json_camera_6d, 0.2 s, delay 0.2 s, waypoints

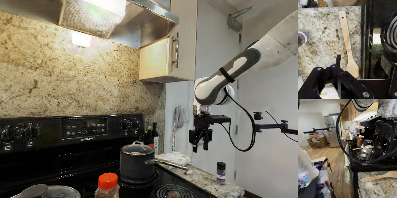R 246 246 722, -5 100 -2, -83 -5 -55, 75. Camera 439, 4 -100 1
{"arm": {"position": [0.246, 0.246, 0.722], "rotation": [0.550, 0.011, -0.835, -0.834, -0.053, -0.549], "gripper": 0.075}}

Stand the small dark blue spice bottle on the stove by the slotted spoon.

{"arm": {"position": [0.360, 0.290, 0.793], "rotation": [0.526, 0.013, -0.850, -0.850, -0.037, -0.526], "gripper": 0.076}}
